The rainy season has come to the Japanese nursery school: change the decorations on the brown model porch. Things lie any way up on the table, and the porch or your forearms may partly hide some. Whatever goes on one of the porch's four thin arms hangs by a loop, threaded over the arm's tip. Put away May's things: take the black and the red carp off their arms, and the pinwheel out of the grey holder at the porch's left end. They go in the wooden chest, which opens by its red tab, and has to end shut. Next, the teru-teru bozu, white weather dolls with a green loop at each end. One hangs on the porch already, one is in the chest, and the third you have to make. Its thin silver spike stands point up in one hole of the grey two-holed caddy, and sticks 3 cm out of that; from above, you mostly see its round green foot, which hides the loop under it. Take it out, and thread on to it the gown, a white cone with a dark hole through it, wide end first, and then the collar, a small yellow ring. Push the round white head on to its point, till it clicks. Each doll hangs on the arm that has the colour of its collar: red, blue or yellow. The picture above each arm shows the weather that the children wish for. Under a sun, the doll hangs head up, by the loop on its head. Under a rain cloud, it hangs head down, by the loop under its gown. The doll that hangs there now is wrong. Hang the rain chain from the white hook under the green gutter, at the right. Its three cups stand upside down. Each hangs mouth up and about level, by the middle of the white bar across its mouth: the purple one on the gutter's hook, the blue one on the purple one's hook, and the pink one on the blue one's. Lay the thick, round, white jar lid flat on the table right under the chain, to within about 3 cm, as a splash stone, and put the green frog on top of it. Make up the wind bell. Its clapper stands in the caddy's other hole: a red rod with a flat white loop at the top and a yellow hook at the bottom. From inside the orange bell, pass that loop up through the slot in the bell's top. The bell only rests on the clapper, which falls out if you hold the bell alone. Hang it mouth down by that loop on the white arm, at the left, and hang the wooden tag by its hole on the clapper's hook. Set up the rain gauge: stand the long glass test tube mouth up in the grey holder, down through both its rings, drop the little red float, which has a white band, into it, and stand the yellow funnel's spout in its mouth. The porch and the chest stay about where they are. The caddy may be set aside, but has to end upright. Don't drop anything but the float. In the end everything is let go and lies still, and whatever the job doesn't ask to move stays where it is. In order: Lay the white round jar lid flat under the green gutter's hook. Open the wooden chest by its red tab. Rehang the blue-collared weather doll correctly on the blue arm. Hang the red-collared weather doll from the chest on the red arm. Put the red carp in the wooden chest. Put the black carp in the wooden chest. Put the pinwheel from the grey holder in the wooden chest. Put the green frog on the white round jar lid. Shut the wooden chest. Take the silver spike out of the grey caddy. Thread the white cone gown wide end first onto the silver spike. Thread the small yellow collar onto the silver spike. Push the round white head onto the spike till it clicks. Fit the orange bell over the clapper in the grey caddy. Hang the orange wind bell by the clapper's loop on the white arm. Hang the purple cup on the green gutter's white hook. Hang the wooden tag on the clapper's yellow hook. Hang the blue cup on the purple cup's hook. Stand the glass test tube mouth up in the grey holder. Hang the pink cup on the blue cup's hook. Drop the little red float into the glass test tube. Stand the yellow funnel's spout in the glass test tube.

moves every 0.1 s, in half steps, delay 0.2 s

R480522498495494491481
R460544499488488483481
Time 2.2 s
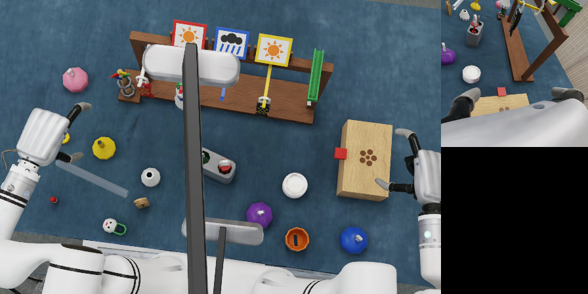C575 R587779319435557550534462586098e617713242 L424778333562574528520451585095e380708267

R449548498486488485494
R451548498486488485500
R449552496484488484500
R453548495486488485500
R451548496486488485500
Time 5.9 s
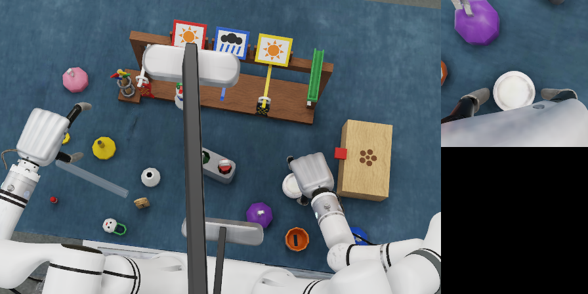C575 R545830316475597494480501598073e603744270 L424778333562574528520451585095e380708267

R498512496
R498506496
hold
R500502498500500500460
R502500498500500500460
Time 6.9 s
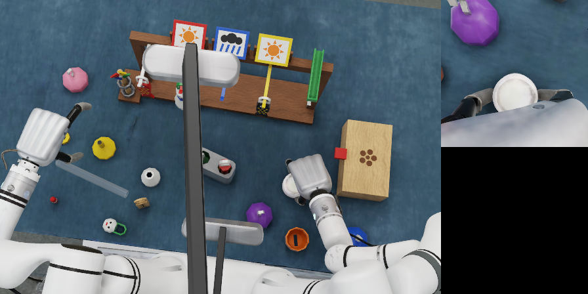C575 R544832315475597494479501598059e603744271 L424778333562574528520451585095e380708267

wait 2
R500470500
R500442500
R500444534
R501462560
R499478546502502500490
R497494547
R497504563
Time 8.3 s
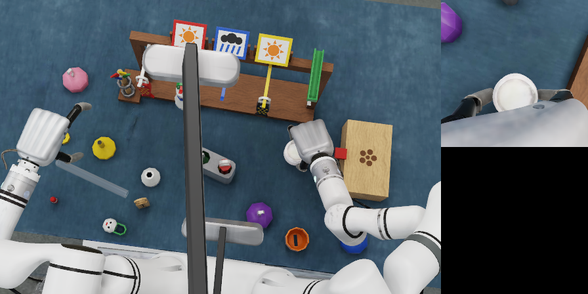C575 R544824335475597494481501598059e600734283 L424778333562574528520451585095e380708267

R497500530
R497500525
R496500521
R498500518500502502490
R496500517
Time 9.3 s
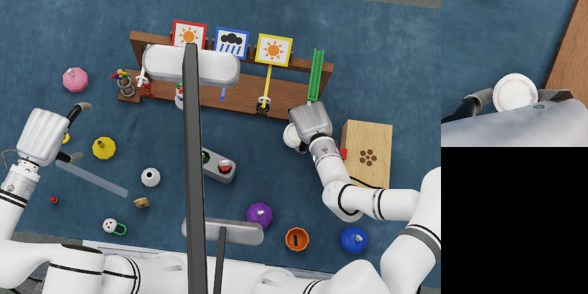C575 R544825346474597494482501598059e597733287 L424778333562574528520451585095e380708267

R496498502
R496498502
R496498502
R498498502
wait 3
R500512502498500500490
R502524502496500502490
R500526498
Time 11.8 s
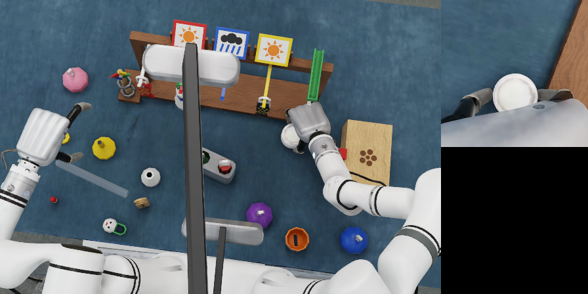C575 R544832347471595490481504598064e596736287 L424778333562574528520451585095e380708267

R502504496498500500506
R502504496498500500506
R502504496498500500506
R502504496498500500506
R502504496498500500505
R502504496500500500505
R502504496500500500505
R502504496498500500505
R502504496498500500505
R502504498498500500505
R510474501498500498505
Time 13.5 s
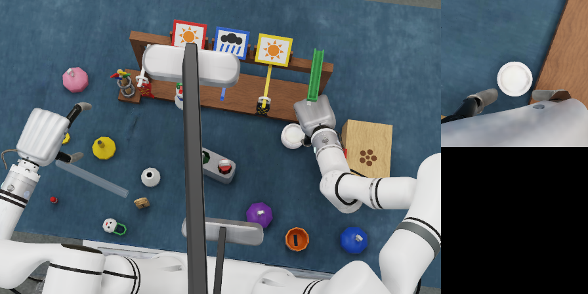C575 R549822348488599493488505599049e591728294 L424778333562574528520451585095e380708267

R504504485502514466500
R506504479502514466500
R505502473502514468500
R506498467502514468500
R504496467503512471500
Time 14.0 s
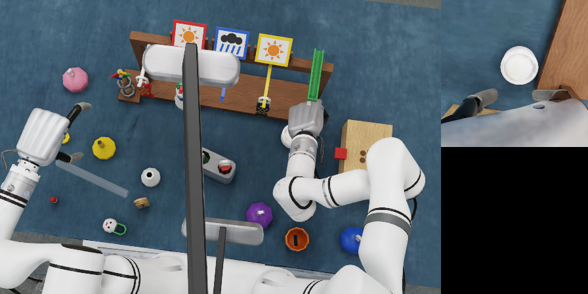C575 R551822345518598495502504600049e573735301 L424778333562574528520451585095e380708267

R501498474502508480500
R502496480500506484500
R504494483501506488500
R502494486501504490500
R502494486501504490500
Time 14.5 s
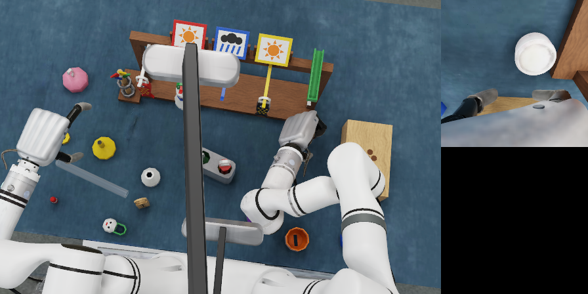C575 R552821338536593495510502599049e560742301 L424778333562574528520451585095e380708267

R503494488501504490500
R503494488501504490500
R501494488499504492500e474496503
R499496492e483492506
R502498500
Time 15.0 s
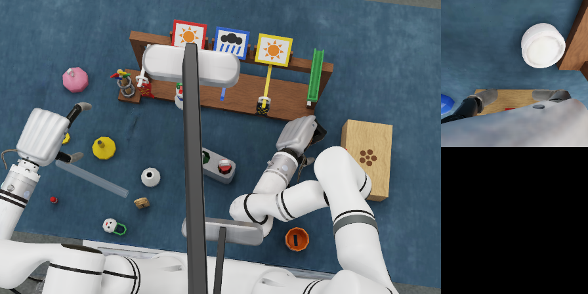C575 R552819335543590493514501599049e555744301 L424778333562574528520451585095e380708267

R504498502
hold
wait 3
R528488497
R552476494
R560472495
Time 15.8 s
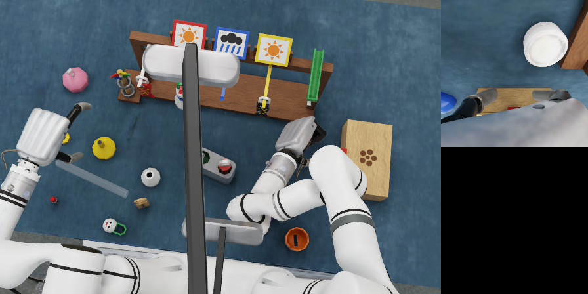C575 R554819335544590493513501599049e555743302 L424778333562574528520451585095e380708267

R536482498
R526502497
R526516497
R526518497500498500500
R520514500e504496502
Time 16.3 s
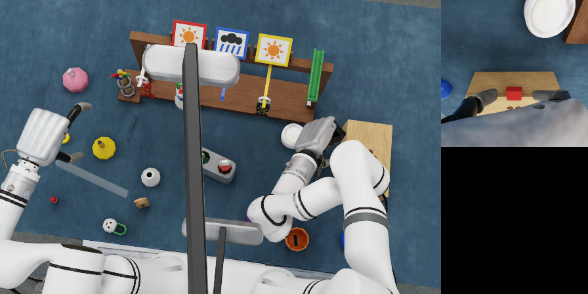C575 R564816333544589493514501599049e563740302 L424778333562574528520451585095e380708267

R516510498e498494502
R510510499500500500491
R508512499500500500491
R506514499
R506514499
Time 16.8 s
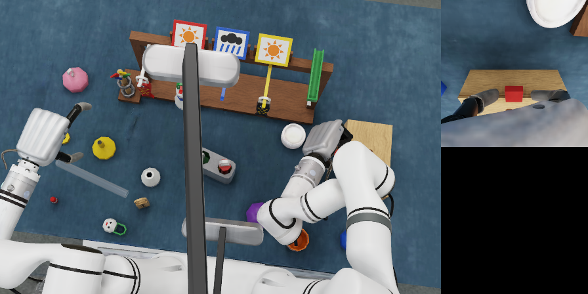C575 R568819333544590494513500599040e564740302 L424778333562574528520451585095e380708267

R504512500
R502508498
hold
R500502500500500500462
R500502500500500500462
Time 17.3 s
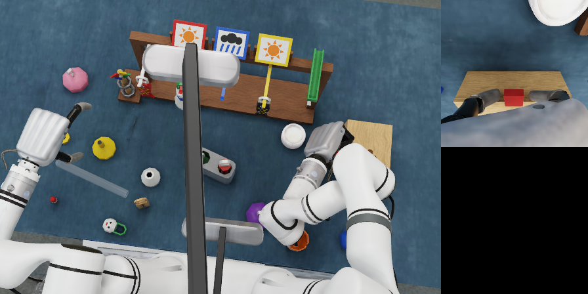C575 R569822333544590494513501599040e565741302 L424778333562574528520451585095e380708267

R500502500500500500479
R500500500500500500479
R500500500500500500479
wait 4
R504478500502500516490
R506458499504500532490
R514448498506502536490
R518448498506500536490
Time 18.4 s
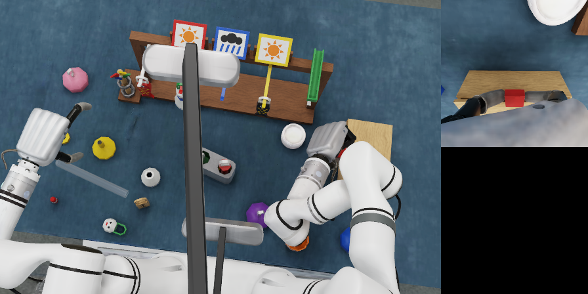C575 R569818333533594495513500599026e571735301 L424778333562574528520451585095e380708267

R522452499504500534490
R524454501504500534490
R528456499506500534490
R530460499506500534490
R534462498506500534490
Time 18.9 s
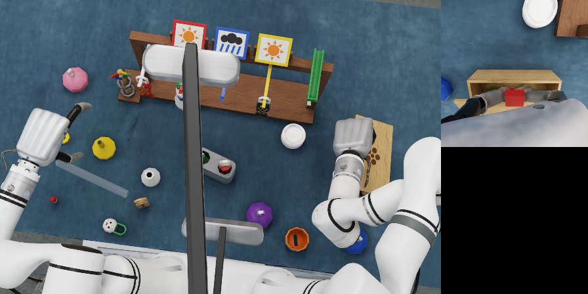C575 R573807332500600499514501599026e593717294 L424778333562574528520451585095e380708267

R536464498506500534490
R538468498506500532490
R540470497506498532490
R542472497506498532490
R544474497505498530490
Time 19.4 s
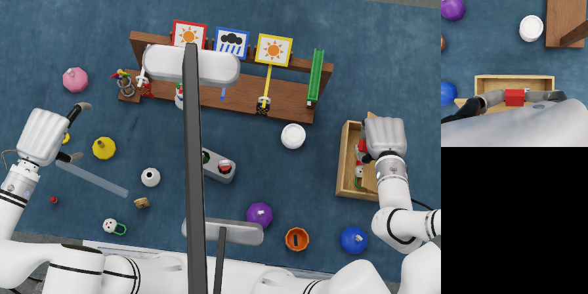C575 R580799331465594504514500599026e608700274 L424778333562574528520451585095e380708267

R546480495505498530490
R546482495505498530490
R546486495505496528490
R548490495505496528490
R546494495505496528490
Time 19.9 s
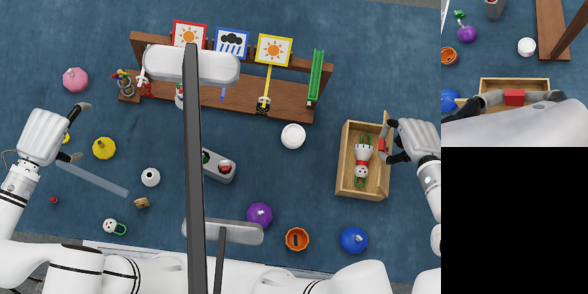C575 R589793330436577509515501599026e613695258 L424778333562574528520451585095e380708267

R544496495505496528490
R528500497504498516490
R524502497506498513490
R526502497504500520490
R524502495504498518490
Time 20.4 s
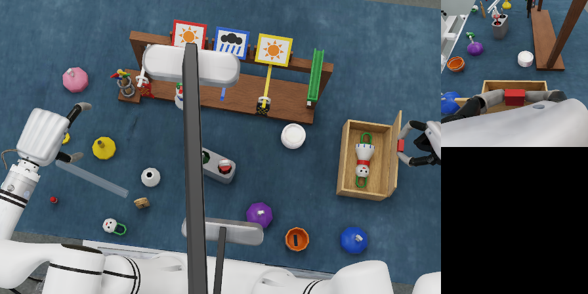C575 R598791329420559511514501599026e615703256 L424778333562574528520451585095e380708267

R516502498501498510490
R514504498501498508490
R514504498501500510490
R514504498503500512490
R514504498501500512490
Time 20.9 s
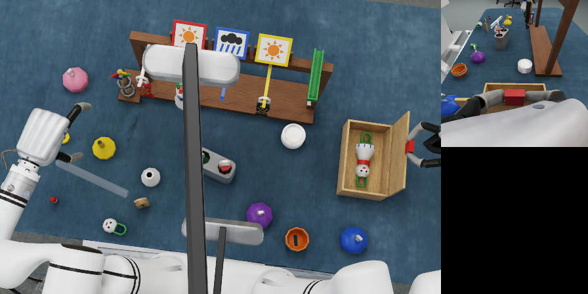C575 R603791328413548511513500599026e616712257 L424778333562574528520451585095e380708267

R514504498501500512490
R508504499501500508490
R502504498
hold
hold
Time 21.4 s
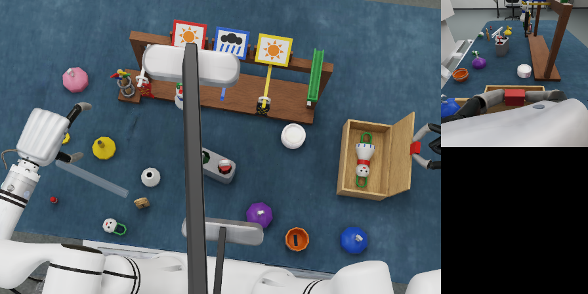C575 R605792328409540512513500599026e616719257 L424778333562574528520451585095e380708267

hold
R500502500500500500523
R500502500500500500523
R500502500500500500516
R500498500500500500506
hold
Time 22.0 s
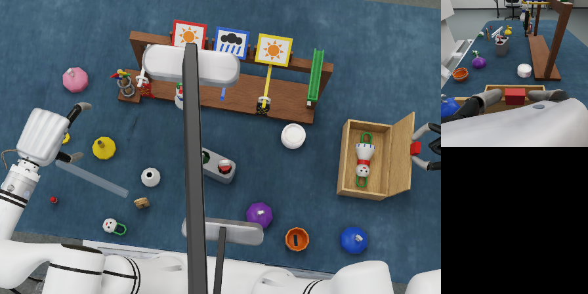C575 R605792328409541512513500599037e616719257 L424778333562574528520451585095e380708267

hold
hold
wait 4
R520490498 L509488525495494494473
R538482496 L520476552491488491473
R546480495 L527468563491486489491
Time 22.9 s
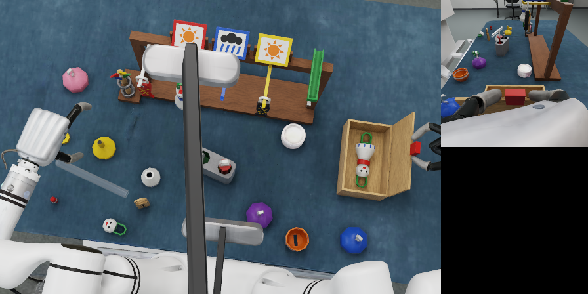C575 R607791328409540512513501599038e616719257 L425778335562573528518453586081e380707268

R525492493 L516482536493492493500
R495490493507504491517 L518482534493492493500
R475482493513510488517 L522476550489488489500
R473468495515514490510 L533466561488486487500
R486478500507510495505 L520480536493492493500
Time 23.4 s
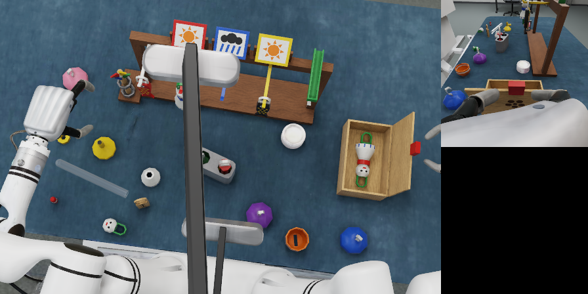C575 R610788326412545516516495599050e616716255 L430772347565570529504459591069e382702274

R477484497507510495500 L524480533493492491500
R465486492513512488500 L524478550489486489500
R454484489513514490500 L537468558490486487500
R473488495508508497500 L524482533493492493500
R471486493510510497500 L528486533493490491500
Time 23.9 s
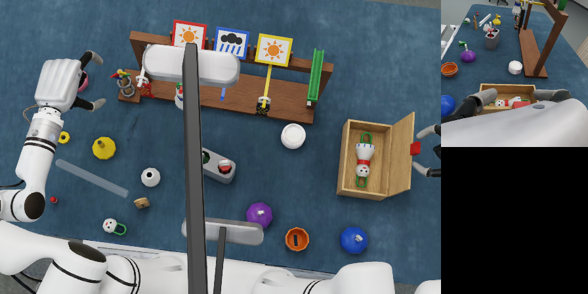C575 R602784324420552530524482596051e617708248 L436766360568567531490467594069e387696282

R461484490515514486500 L532486549491482489500
R452482487515514490500 L544480551490484487500
R450480488517514490500e499526454 L553488544490482485500
R442480483519516488500 L561492541490476485500
R454482489513514492500 L551496526492482487500
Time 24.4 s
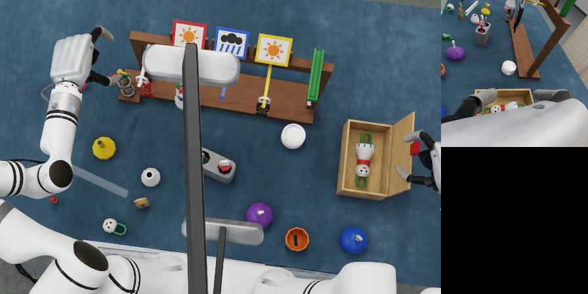C575 R593781321430558543530468590051e617708241 L444763371569563536473476593069e394696293

R480488498506506501500 L553498508495482489500
R498494502 L561506501493472489500
L554504496495484491500
L546502481497484492500
L546506466497472492500
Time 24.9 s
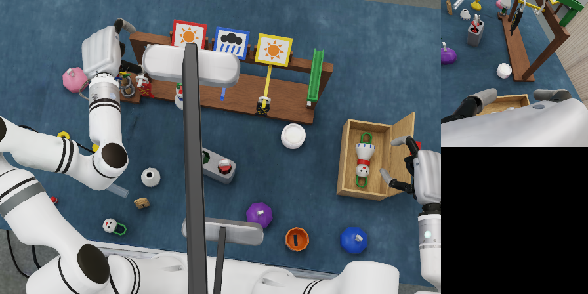C575 R587779319435557550533463587051e617713235 L458763374568558544455486588069e410704309

L554506466497480492500
L540508461499480494500
L537512451499476492500
L538516449497480494500e637470518
L527528455500480498500e641456504
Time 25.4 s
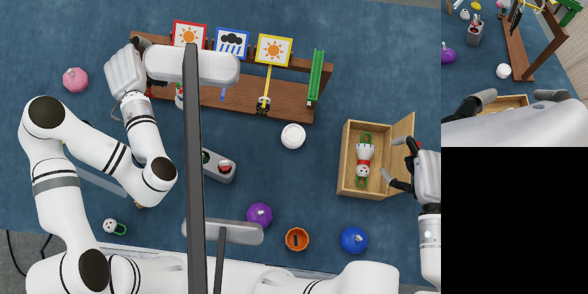C575 R587779319435557550533462586051e617713235 L468765364561554558435492576069e432713318

L521542455500478500500
L521548455498480500500
L512554468498482498500e573530484
L506564479498482498500
L504566483498484496500
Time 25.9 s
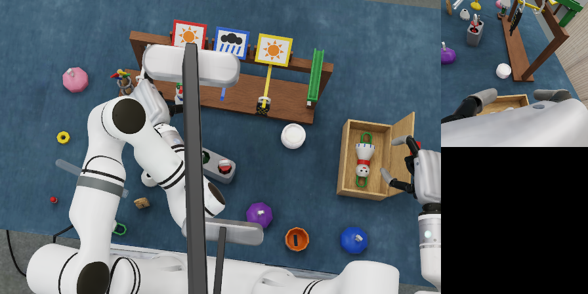C575 R587779319435557550533462586052e617713235 L474775354551551569421496561069e459713318

L503542488500490496500
L497534494500492498500e531504488
L496536496500492500500e535498486
L498534496500494500500
L498528498500494498500
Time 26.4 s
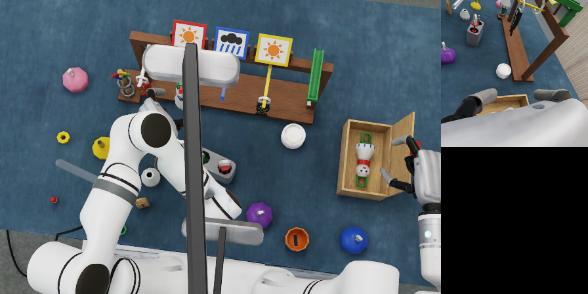C575 R587779319435557550533462586052e617713235 L474787352545550574415498553069e467720315

L498522498
L498518498500496500500e527490489
L498516498e533484486
L500512500500498500500
L498512500
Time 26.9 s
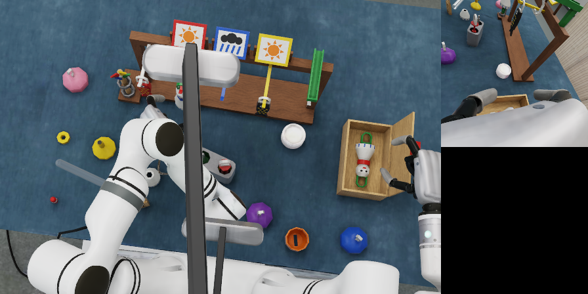C575 R587779319435557550533462586052e617713235 L473792351542550576413499549069e472721313

L498514498500496498500
L498512498e519496490
L498506498e517490492
hold
hold
